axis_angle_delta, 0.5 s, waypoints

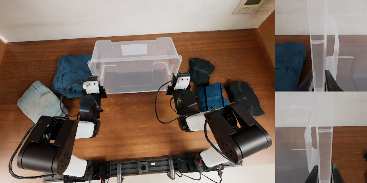R 396 -178 133, 99 0 -17, 0 -100 -1, 13. L 402 197 133, 99 -1 -17, -1 -100 0, 12. Camera 72 24 792, 36 -3 -93, -7 -100 0

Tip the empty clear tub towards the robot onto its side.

right position: 0.5 0.3 -0.1; rotation: -0.60 0.32 0.74 1.3; gripper: 0.0
left position: -0.6 0.6 -0.4; rotation: 0.33 0.28 0.90 1.8; gripper: 0.0
